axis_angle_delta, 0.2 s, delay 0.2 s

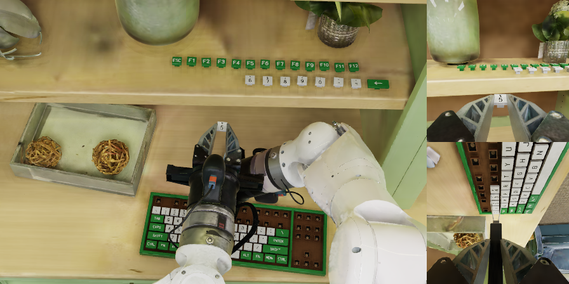R 563 -3 125, 10 72 -68, -99 14 1, 15. L 554 -44 349, 99 -11 -7, -11 -99 -1, 15. Camera 9 -17 1196, 53 -1 -85, 0 -100 2

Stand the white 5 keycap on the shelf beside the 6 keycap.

right position: 0.1 0.5 -0.8; rotation: -0.05 -0.91 0.41 0.4; gripper: 0.0
left position: 4.2 -1.6 2.4; rotation: -0.06 0.82 0.57 3.6; gripper: 0.0
